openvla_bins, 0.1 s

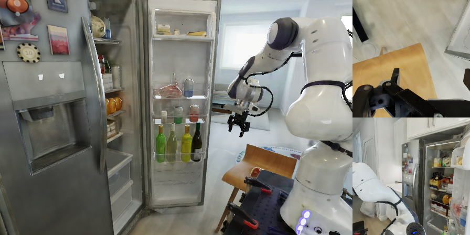R 365 105 1153, -21 95 24, -49 -31 81, 87. Camera 1334, 3 -95 -30

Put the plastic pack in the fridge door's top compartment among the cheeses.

153 147 137 126 152 137 254
